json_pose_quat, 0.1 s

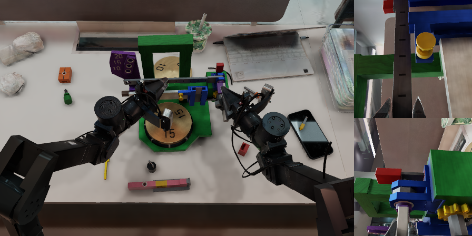R 473 -87 198, 80 61 -1, 1 -4 -100, 9. L 478 76 199, 80 -60 -1, 0 1 -100, 18. Camera 17 -5 862, 48 4 -88, 11 -99 1
{"right": {"position": [0.473, -0.087, 0.198], "rotation": [0.623, -0.644, 0.303, -0.324], "gripper": 0.009}, "left": {"position": [0.478, 0.076, 0.199], "rotation": [0.317, -0.316, 0.634, -0.630], "gripper": 0.018}}

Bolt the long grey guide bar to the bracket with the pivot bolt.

{"right": {"position": [0.475, -0.088, 0.199], "rotation": [0.623, -0.640, 0.308, -0.328], "gripper": 0.005}, "left": {"rotation": [0.317, -0.317, 0.635, -0.629], "gripper": 0.003}}
